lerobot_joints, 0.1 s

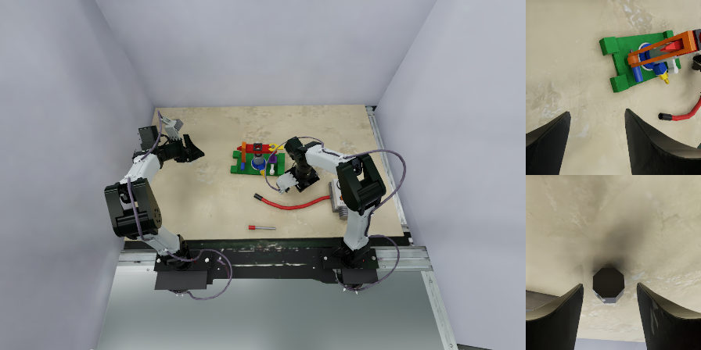R joints 29 111 72 -50 5 -94, 333 -183 27, 6 -5 -100, 85 53 2, 52. L joints 13 92 59 -14 48 3, 390 269 143, 61 -61 -50, -37 -78 51, 53. Camera -163 8 966, 48 0 -88, -1 -100 -1
{"right_j1.pos": 28.5, "right_j2.pos": 110.8, "right_j3.pos": 72.0, "right_j4.pos": -49.7, "right_j5.pos": 4.8, "right_j6.pos": -94.0, "right_grip.pos": 60, "left_j1.pos": 13.3, "left_j2.pos": 92.2, "left_j3.pos": 59.1, "left_j4.pos": -14.3, "left_j5.pos": 47.6, "left_j6.pos": 3.1, "left_grip.pos": 61}

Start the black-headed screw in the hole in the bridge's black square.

{"right_j1.pos": 28.3, "right_j2.pos": 111.8, "right_j3.pos": 72.0, "right_j4.pos": -49.6, "right_j5.pos": 4.8, "right_j6.pos": -94.2, "right_grip.pos": 60, "left_j1.pos": 13.6, "left_j2.pos": 91.3, "left_j3.pos": 58.2, "left_j4.pos": -12.7, "left_j5.pos": 47.3, "left_j6.pos": 3.0, "left_grip.pos": 61}
